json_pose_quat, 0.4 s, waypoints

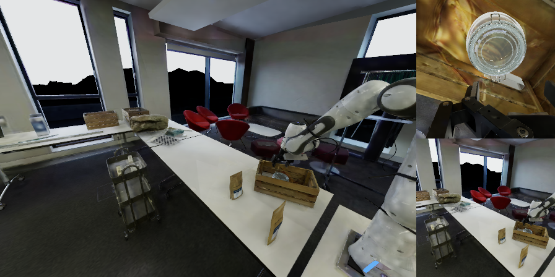R 498 -183 158, 17 -11 -98, 59 81 1, 87. Camera 140 743 703, 73 -58 -37, -62 -79 1
{"arm": {"position": [0.498, -0.183, 0.158], "rotation": [0.100, 0.310, 0.945, -0.025], "gripper": 0.087}}

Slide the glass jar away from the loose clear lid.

{"arm": {"position": [0.509, -0.204, 0.145], "rotation": [0.097, 0.309, 0.946, -0.030]}}
